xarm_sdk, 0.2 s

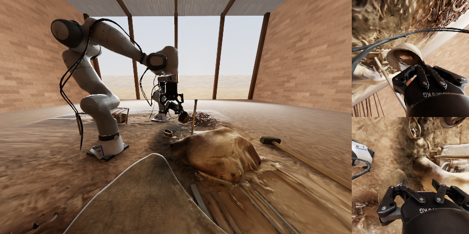R 388 -230 296, -1 -1 -100, 85 52 -1, 87. L 382 104 205, 82 28 -50, 8 81 58, 9. Camera 628 -797 426, -33 90 -27, 94 35 0
right.set_servo_cartesian([388.3, -230.4, 295.6, -179.6, 0.1, 121.4])
right.set_gripper_position(845)
left.set_servo_cartesian([382.4, 103.9, 205.4, 130.6, 40.3, 137.5])
left.set_gripper_position(89)

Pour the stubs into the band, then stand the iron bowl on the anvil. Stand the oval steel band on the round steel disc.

right.set_servo_cartesian([388.2, -230.4, 295.6, -179.5, 0.1, 121.4])
right.set_gripper_position(848)
left.set_servo_cartesian([372.6, 92.4, 197.9, 130.6, 31.8, 132.5])
left.set_gripper_position(0)
